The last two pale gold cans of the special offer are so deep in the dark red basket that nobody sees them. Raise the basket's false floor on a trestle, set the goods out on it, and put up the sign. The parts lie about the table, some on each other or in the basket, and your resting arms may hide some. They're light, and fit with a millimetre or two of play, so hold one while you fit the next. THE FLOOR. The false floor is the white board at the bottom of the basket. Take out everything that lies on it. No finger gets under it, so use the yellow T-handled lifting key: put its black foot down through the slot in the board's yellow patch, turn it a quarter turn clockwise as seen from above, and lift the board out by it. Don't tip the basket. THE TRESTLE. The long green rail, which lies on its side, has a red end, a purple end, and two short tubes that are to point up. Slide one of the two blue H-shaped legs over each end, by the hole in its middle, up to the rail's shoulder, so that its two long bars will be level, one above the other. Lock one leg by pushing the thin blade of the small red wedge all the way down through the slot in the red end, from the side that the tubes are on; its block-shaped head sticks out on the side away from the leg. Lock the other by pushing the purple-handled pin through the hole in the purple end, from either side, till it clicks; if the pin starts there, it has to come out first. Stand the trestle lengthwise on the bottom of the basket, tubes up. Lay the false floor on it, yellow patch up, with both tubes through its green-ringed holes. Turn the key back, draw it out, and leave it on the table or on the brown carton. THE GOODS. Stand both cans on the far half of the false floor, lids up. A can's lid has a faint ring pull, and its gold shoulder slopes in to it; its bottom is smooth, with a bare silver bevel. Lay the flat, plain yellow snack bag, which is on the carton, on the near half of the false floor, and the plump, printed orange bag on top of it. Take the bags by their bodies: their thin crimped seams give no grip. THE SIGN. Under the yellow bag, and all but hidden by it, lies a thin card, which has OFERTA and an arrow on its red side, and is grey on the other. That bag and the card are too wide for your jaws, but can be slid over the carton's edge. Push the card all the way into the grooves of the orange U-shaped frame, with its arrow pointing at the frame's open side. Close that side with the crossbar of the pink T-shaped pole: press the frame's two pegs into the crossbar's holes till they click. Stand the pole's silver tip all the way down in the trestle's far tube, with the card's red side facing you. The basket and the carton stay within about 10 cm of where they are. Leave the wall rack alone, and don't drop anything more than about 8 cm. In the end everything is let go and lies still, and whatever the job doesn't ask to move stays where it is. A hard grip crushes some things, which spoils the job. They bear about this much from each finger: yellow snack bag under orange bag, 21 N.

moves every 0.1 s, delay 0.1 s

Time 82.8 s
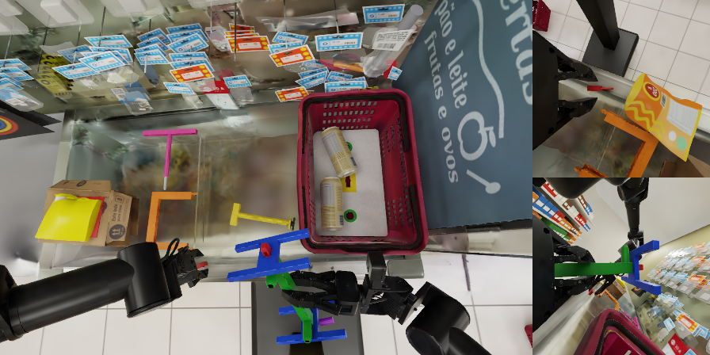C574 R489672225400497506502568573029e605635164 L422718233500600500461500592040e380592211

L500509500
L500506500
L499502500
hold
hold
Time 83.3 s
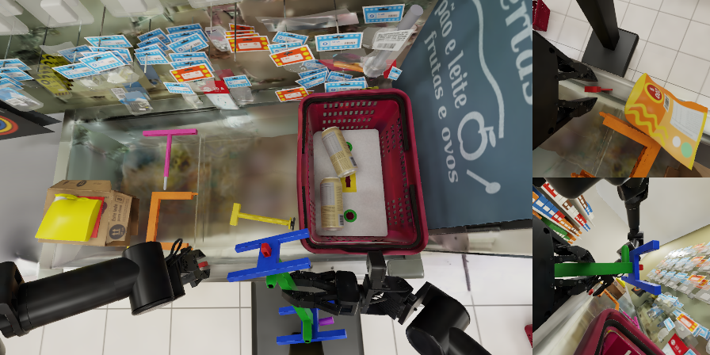C574 R489672225400497506502568573029e605635164 L423720233500600499461500592040e381593212

L499501501500501500460
L499501501500501500460
L500500501500500500471
L500499501501500500487
L500500501500500500487
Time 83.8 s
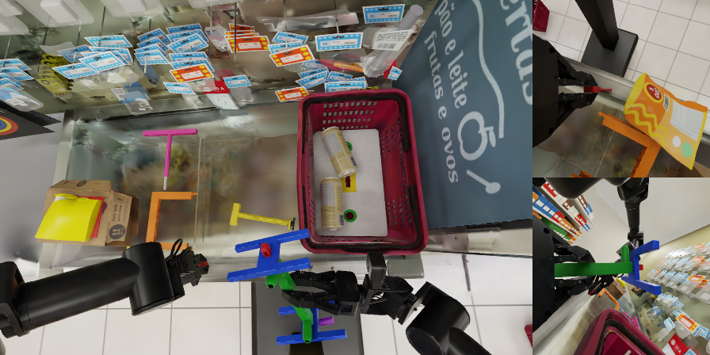C574 R489672225400497506502568573029e605635164 L422721233500600499462500592014e381593212

L500500500500500500487
hold
hold
hold
hold
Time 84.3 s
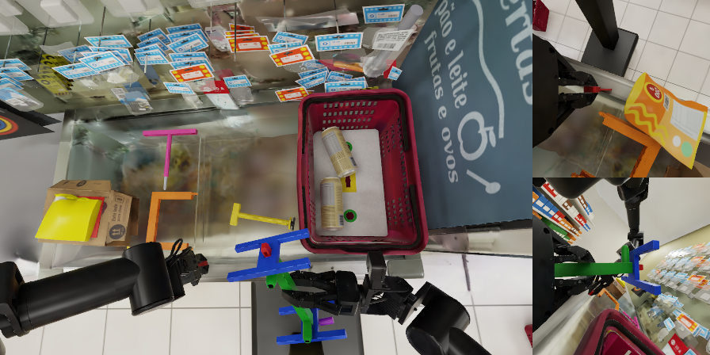C574 R489672225400497506502568573029e605635164 L422721233500600500462500592014e380593211

L500485500
L500471500
L503453503499504497490
L505441504499508496490
L508439502498513496490
L514443498496516495490
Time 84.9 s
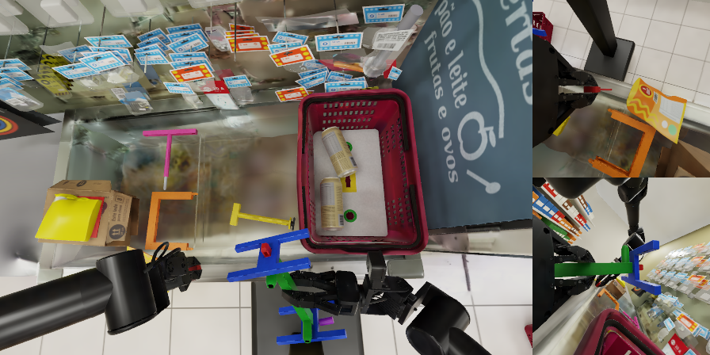C574 R489672225400497506502568573029e605635164 L424701231503600495471506595014e376585205

L520447491494519495490
L524450487493521494490
L530453480491523492490
L533455476491523491490
L535458475491524489490e499492496
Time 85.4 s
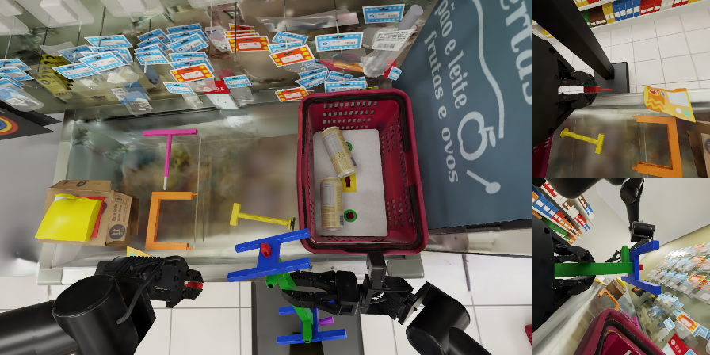C574 R489672225400497506502568573029e605635164 L437676221510597476509523597014e373576199

L537461474492524487490
L539463475493524483490
L540462475493524481490
L538462484495523480490
L536463490497523479490
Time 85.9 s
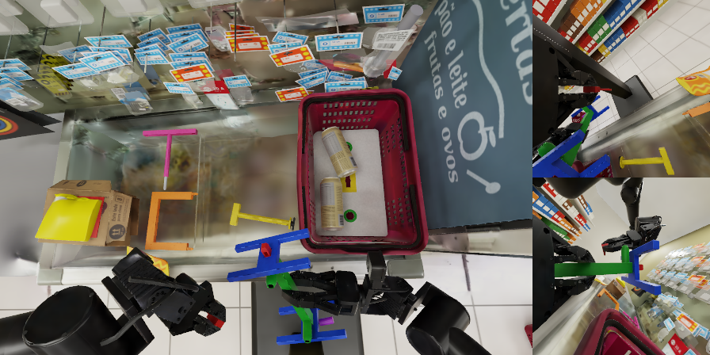C574 R489672225400497506502568573029e605635164 L458655207523586455558525578014e373572199

L534463499499522478490
L532463505500522478490
L528466517502522479490
L525468526502522479490
L520478536502520482490
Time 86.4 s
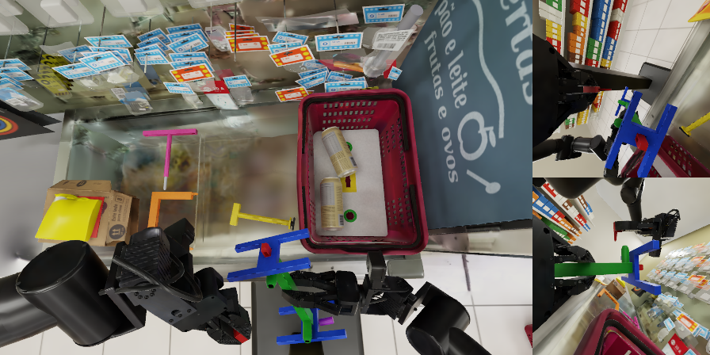C574 R489672225400497506502568573029e605635164 L475635210535575444589493545014e378569208

L517489542501518485490
L512505540500514490490
L508517536499510494490
L504519526499505498490
L503517517
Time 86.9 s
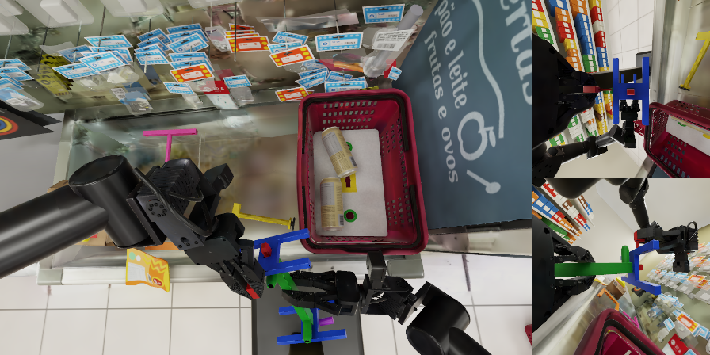C574 R489672225400497506502568573029e605635164 L480634229534569437594472521014e390570226

L501509507
L500504502e504496503
Le503494502
hold
hold
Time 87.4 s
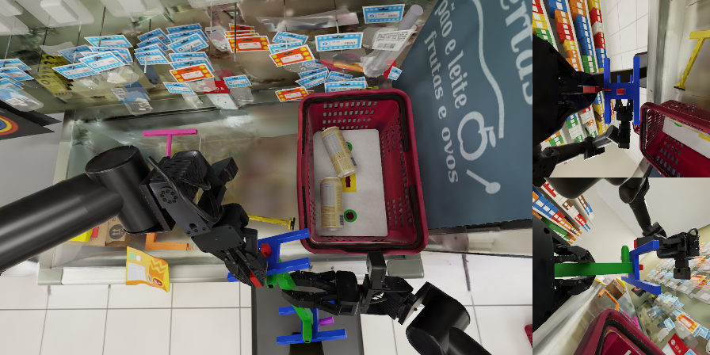C574 R489672225400497506502568573029e605635164 L480637233534569436594473520014e393571230

hold
hold
L504503500498499500490
L507505500496498500490
L504506500497499501490
L501505501
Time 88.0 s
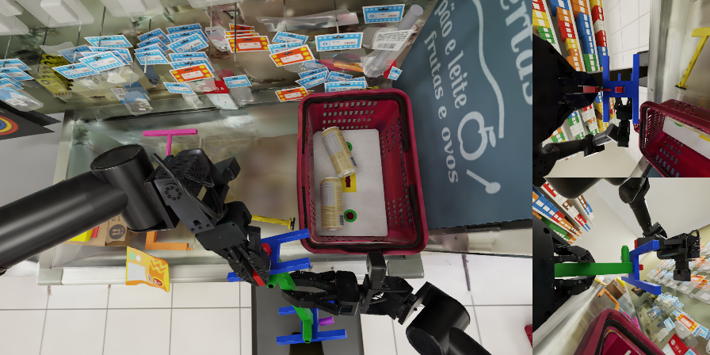C574 R489672225400497506502568573029e605635164 L482638233535568435594473522014e394571231

L500503501e504494503
L499502500e503494502
hold
hold
hold
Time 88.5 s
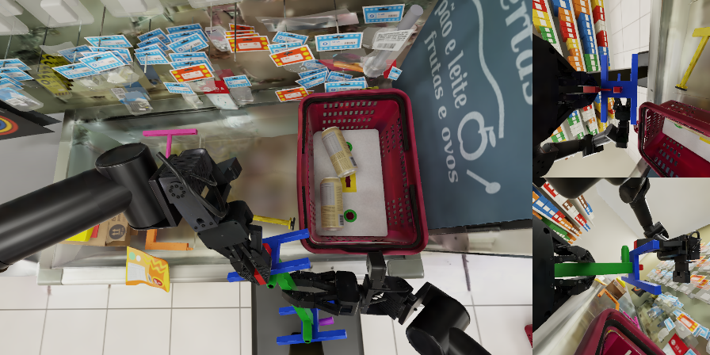C574 R489672225400497506502568573029e605635164 L482639233535567434594474523014e396570232

hold
L500501501501500499490
L500502501
L499504504
L499506505
L500507505e507497505
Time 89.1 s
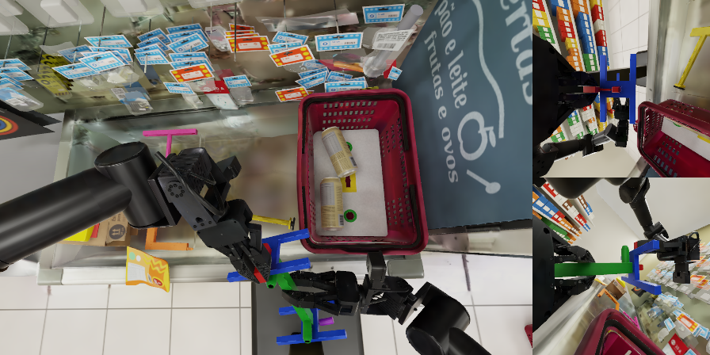C574 R489672225400497506502568573029e605635164 L482639234535568435594473523014e396571232

L501507505e508495506
L500508508
L500508508
L501509508
L501510508
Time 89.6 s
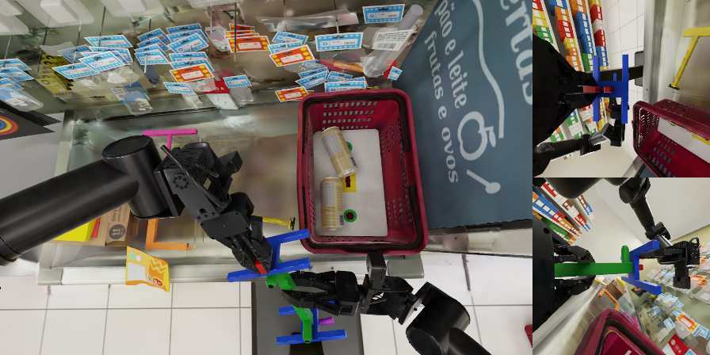C574 R489672225400497506502568573029e605635164 L482643238535568435594473523014e399571235

L501508505
L500506503e507497504
L500504503e507495504
L500504503
L500502502
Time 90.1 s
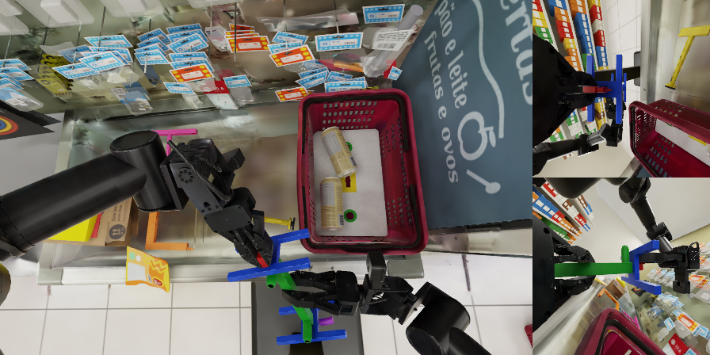C574 R489673225400497506502568573029e605635164 L482646241535567435594473522014e402571237

hold
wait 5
L500501500501500500520
L500501500501500500520
L500500499500500500517
R500502502 L500499499500500500507
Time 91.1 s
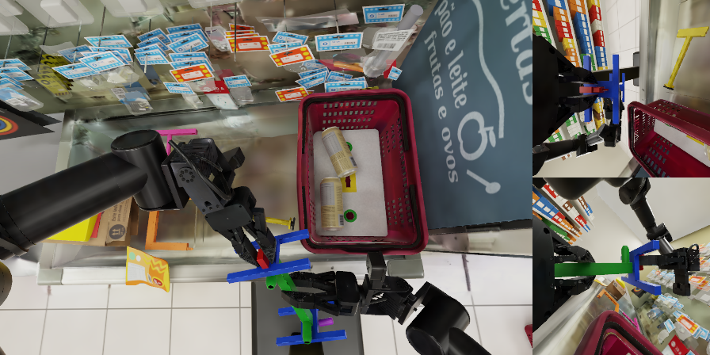C574 R489672224400496506501568573029e605635164 L482646241535568436594473522029e402571237

R500502502
R500502501
hold
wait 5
R506506490503501499490 L495490510500500500538
R512512480506503499490 L490480519500500500538
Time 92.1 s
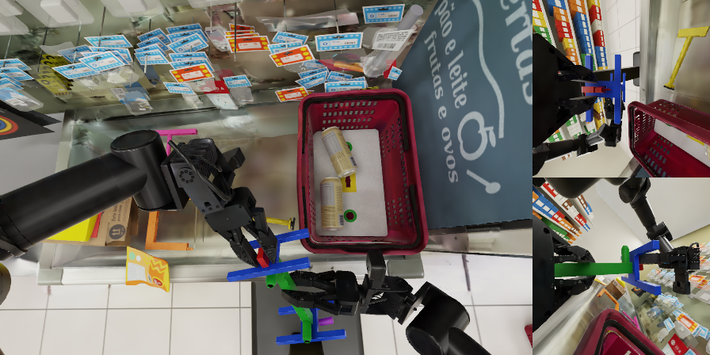C574 R490672225400497506502567574029e605634163 L482645241535568435594473522037e402570237

R522523465507504499490 L490476527498489503529
R528529456509505499490 L492477529496478506511
R527531454511505496490 L492487526496471507500
R522527457513506493490 L497494523497468507500e479475477
R514517470511505494490 L500500519497468507500e481477476
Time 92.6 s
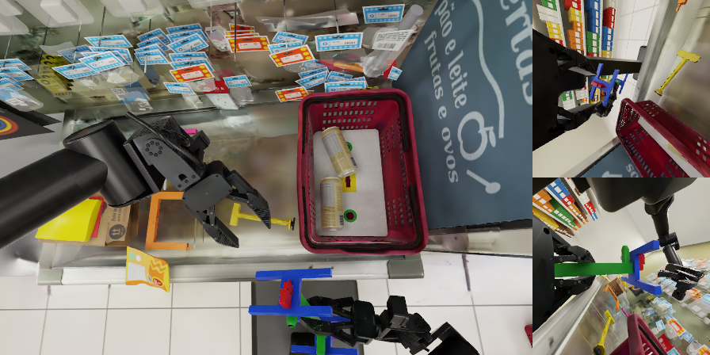C574 R501684207401498513511550586029e605630151 L478637254550567445582483554070e396564231

R508511480508504495490 L502502519498468508500
R504504492504502497490 L505505517498468506500
R502502497 L507506516498468505500
L507509516497468505500
L508510517498468504500
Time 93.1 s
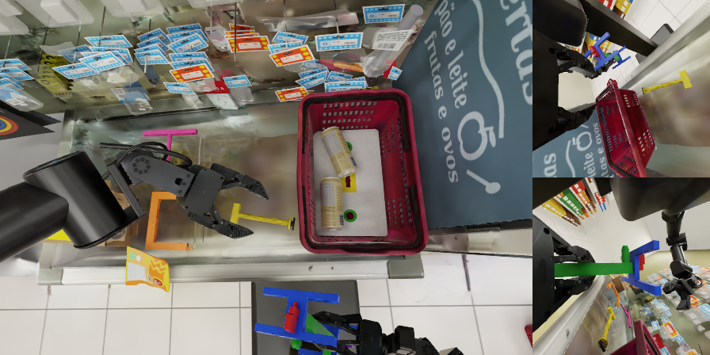C574 R503688200402503517517541590029e604628145 L481641265566572478537495593070e389556221

L510511517497468504500e496499495
L511512516496469503500e500502501
L515512516496469502500
L514516516495469502500
L516516516493470502500
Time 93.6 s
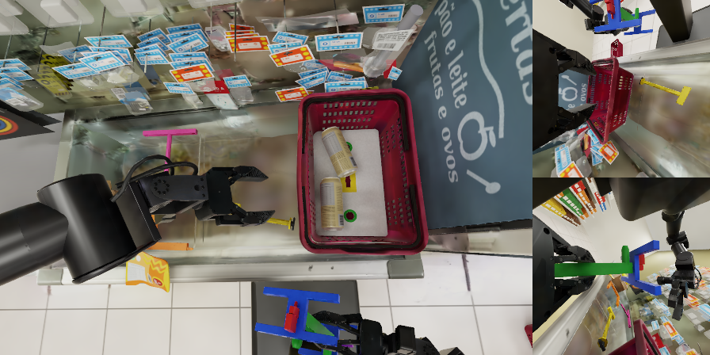C574 R504688200402503517517541590029e604628145 L485648276564576516475501597070e389554220

L516518516492469501500
L517519518491470501500
L518520517488470501500
L519520517486471502500
L521521515485472502500e533518528
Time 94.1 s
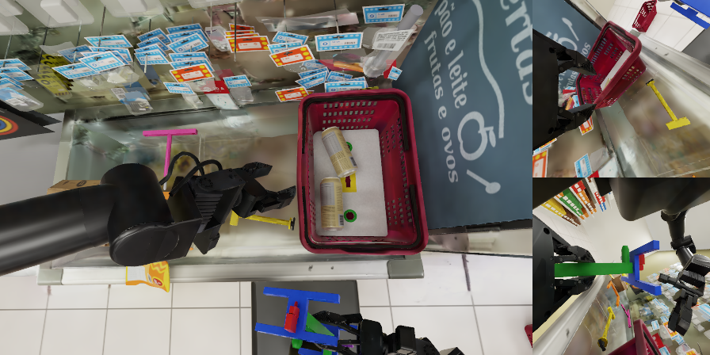C574 R504688200402503517517541590029e604628145 L491656287546582535425514564070e400557232

L521522512483473504500e536520527
L522523507480474504500
L520520503483477504500
L517517500486479505500
L511512497490485505500
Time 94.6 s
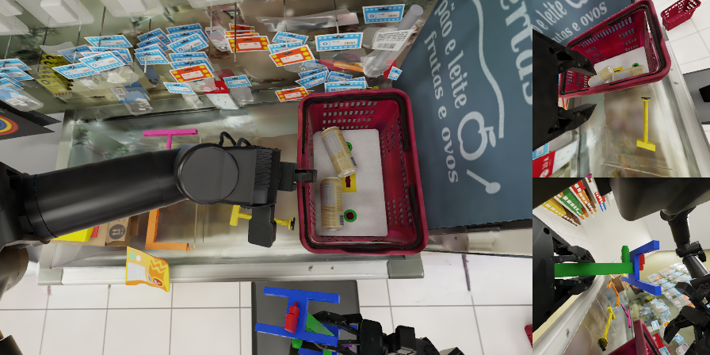C574 R504688200402503517517541590029e604628145 L499665292523594525403520514070e417563244

L508506498495490503500
L505503498498495501500
L504502498
L503501499
L502500499
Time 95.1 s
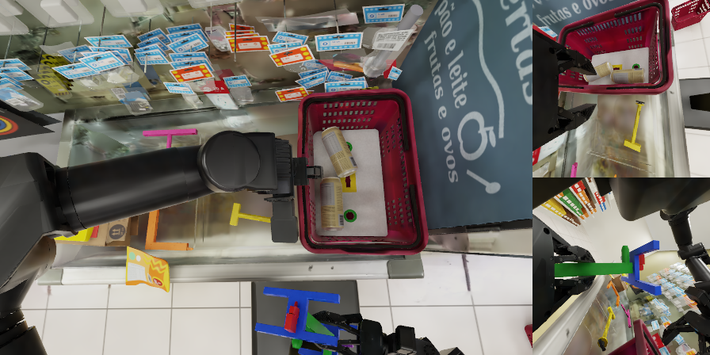C574 R504688200402503517517541590029e604628145 L501668292517596521401517501070e423565246

L502500499
L502500499
L502501499
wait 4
L502512502
L504524505
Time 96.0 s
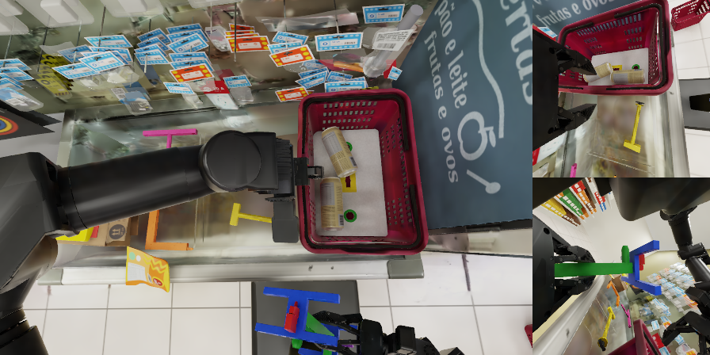C574 R504688200402503517517541590029e604628145 L502668292517596521402518501070e423566247

L503527504
L502524503
L502517502
L501513501e501515501
L501510501e499514501
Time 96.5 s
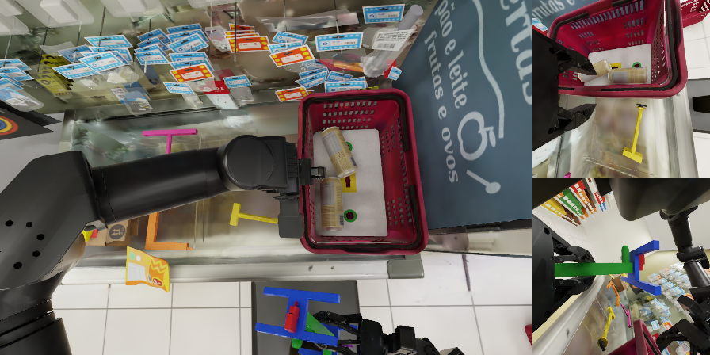C574 R504688200402503517517541590029e604628145 L503678294517596521402517501070e427572248

L501510501
L499506501
L500502500
hold
hold
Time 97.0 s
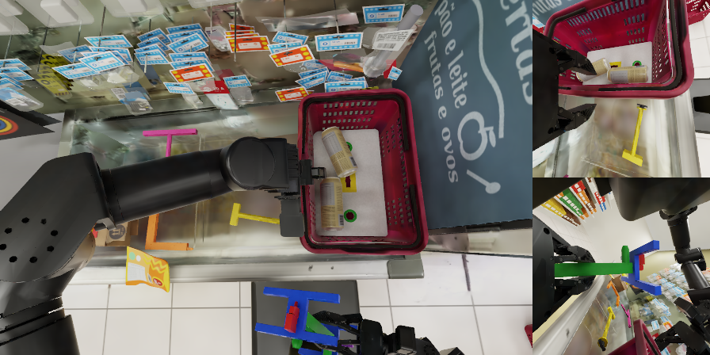C574 R504688200402503517517541590029e604628145 L504681295517596521402517500070e427575249

L500501500500501500460
L500501500500500500460
L499501501500500500460
L499500500500500500460
L499500500500500500468
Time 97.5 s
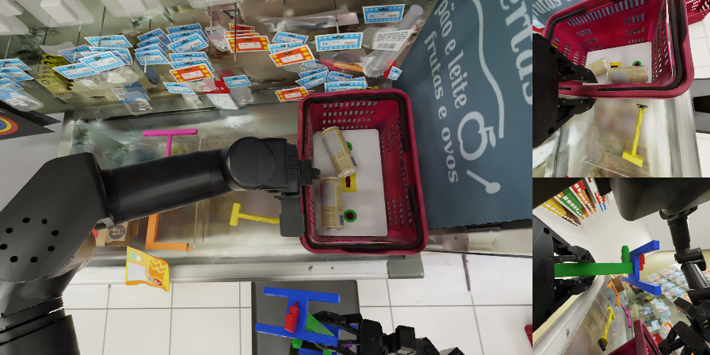C574 R504688200402503517517541590029e604628145 L504681294518596521402518501029e428575249

L498501500500500501474
L498501500500500501474
L498501500500500501474
L498501500
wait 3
L497501500
L496500499
L493500497
L491501496
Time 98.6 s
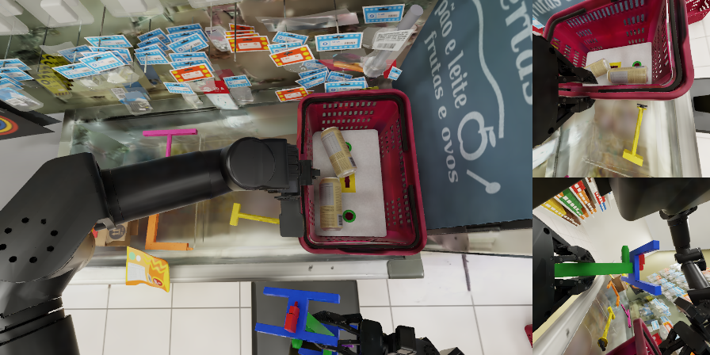C574 R504688200402503517517541590029e604628145 L503681294517596521402517501026e427575248

L488500494500501499490
L486500493
L485500492499501500490
L485500491500502500490
L485500491e481502494
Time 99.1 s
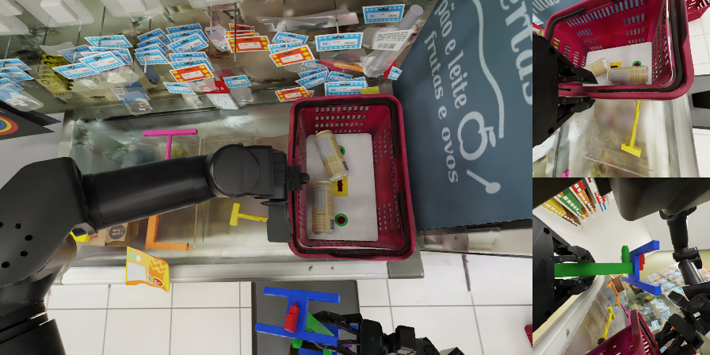C574 R504688200402503517517541590029e604628145 L497681291517596521401517503026e421574247

L485500490e480503493
L487500490499501499490
L488500491
L489500492
L491500493499501499490
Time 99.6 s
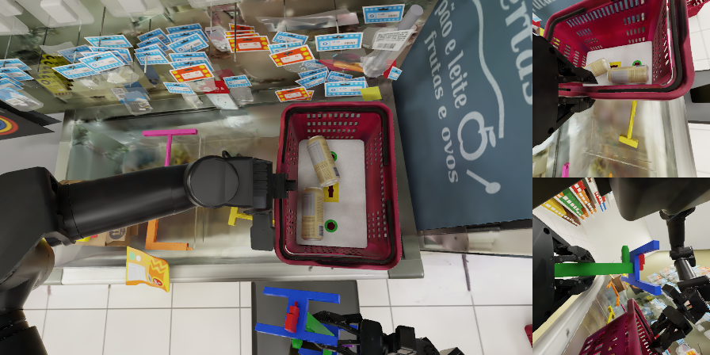C574 R504688200402503517517541590029e604628145 L490681288517596521402517505026e414574244

L494500495
L496500496
L499500497
L500500498
L501500498
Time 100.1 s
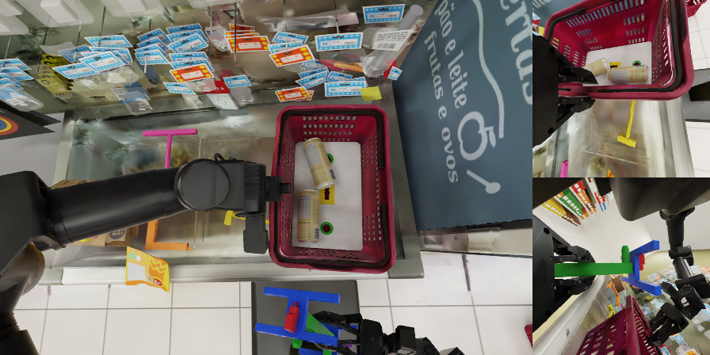C574 R504688200402503517517541590029e604628145 L487681286518596520402517505026e411574242

L501500498
L501500498
L501500498
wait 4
L501500499500501500540
L501500499500501500540
L502499501501500500540
L502498504501500499534
L502498503500500499521
L501498503501500500512
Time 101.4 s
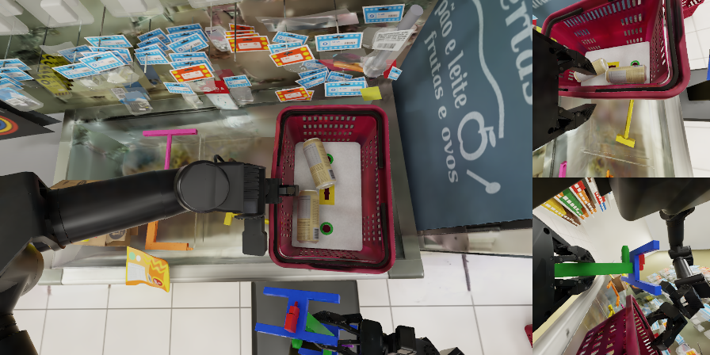C574 R504688200402503517517541590029e604628145 L487681285518596519402517506075e411574242

hold
hold
hold
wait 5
L498487498500500500509
L495474495500500500509
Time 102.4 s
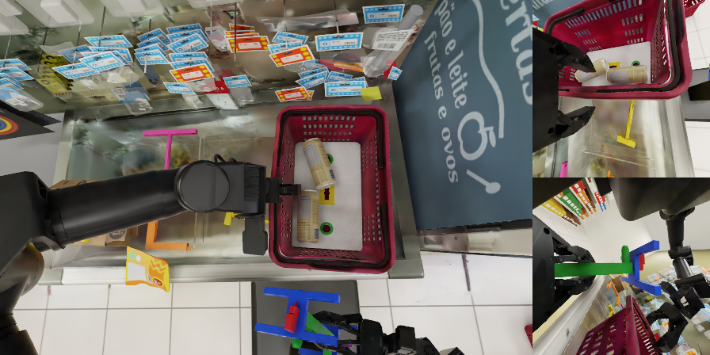C574 R504688200402503517517541590029e604628145 L487681285518596520402517506083e410573242

L494468496500499499507
L494469497
L498479501502495499500
L502487506503491498500
L516486517500486495500e502508502
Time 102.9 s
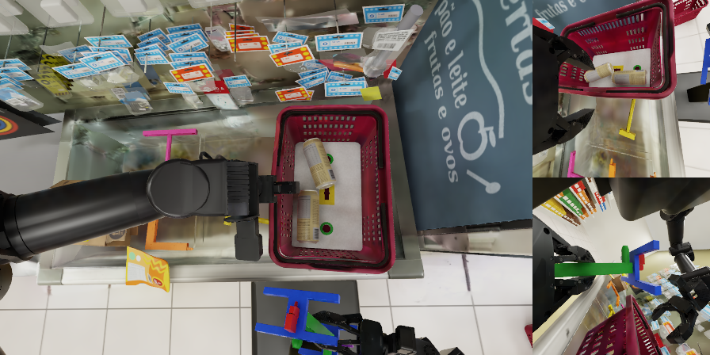C574 R504688200402503517517541590029e604628145 L485668284518596523402518502091e406568239

L529480530498482492500e512511508
L543485533496483489500
L550494529495485489500
L553510521495487491500
L554522514496489494500
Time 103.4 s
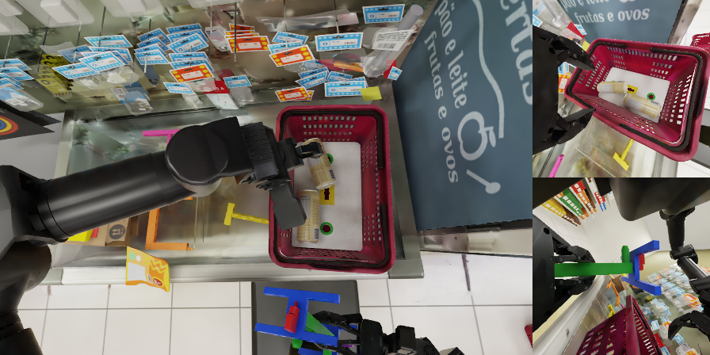C574 R504688200402503517517541590029e604628145 L502661300525593525409532472091e415573244

L544540504499493499500
L537550499502497503500e541539507
L519561497504501508500e536542503
L509565495504502510500
L495560499505503510500
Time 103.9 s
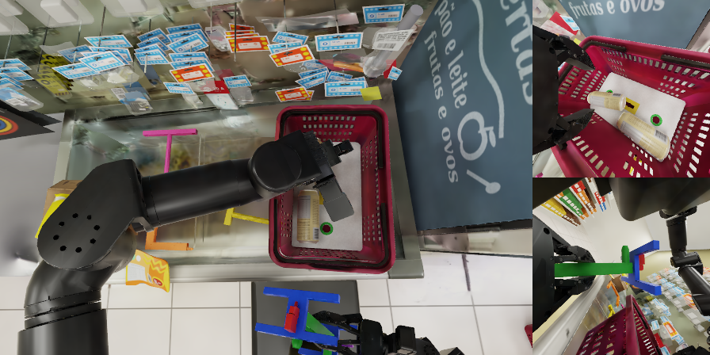C574 R504688200402503517517541590029e604628145 L519682306519593532411530467091e434588249

L489553503506504510500
L485537505504502507500e508526494
L490524502502501504500e501522494
L494513499
L497506497
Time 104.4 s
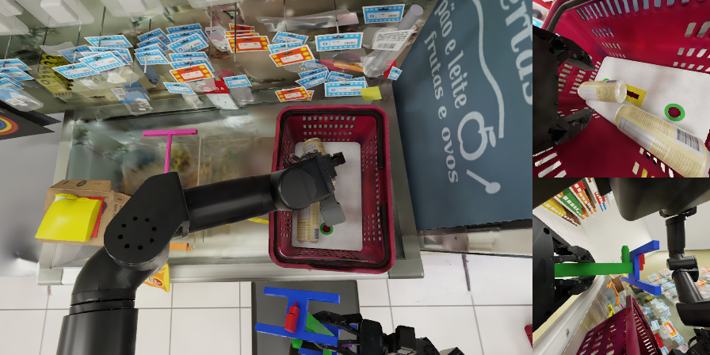C574 R504688200402503517517541590029e604628145 L515700308509592539406521473091e442599248

L499502498
L499502499
L498502499
L498502499
hold
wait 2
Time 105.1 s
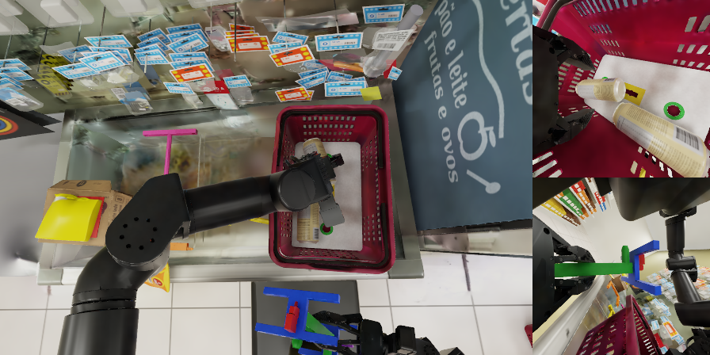C574 R504688200402503517517541590029e604628145 L514701308509592538406521472091e442600247

hold
L502513506
L504527511
L503526507
L503519503
L503514504e509517493
L502513504e508518492
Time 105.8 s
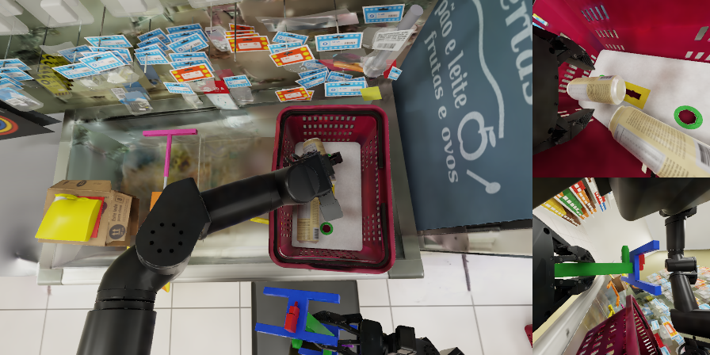C574 R504688200402503517517541590029e604628145 L515710313509592539406521473091e448605246

L503513500
L504510501
L504508502
L503508502
L502505500
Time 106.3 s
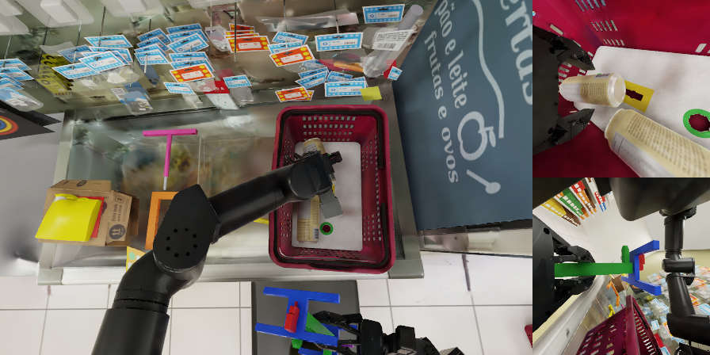C574 R504688200402503517517541590029e604628145 L515715314509592539406521472091e452610243

L502502499
hold
hold
hold
hold
hold
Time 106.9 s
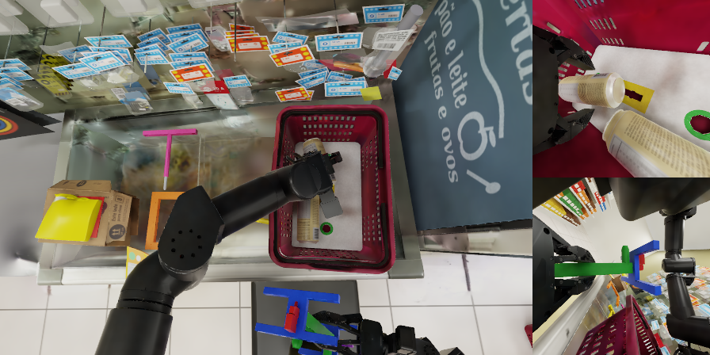C574 R504688200402503517517541590029e604628145 L516716314509592538406521472091e454611243

hold
hold
L500501500500500500460
L500500500500500500460
L500500499500499500460
L500499500500500500460
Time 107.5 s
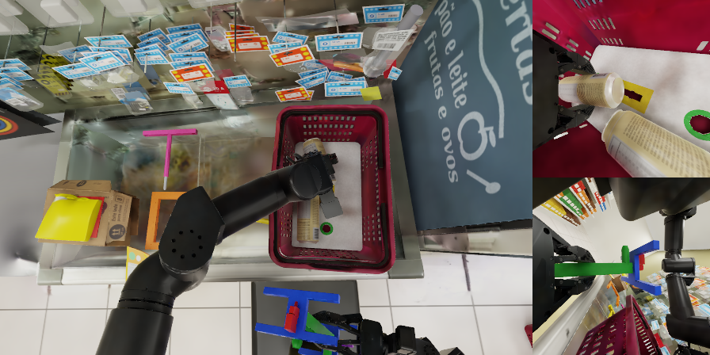C574 R504688200402503517517541590029e604628145 L516716314509592539406521472065e454611243

L499499501500500500460
L499499501500500500460
L499500501500500500460
hold
hold
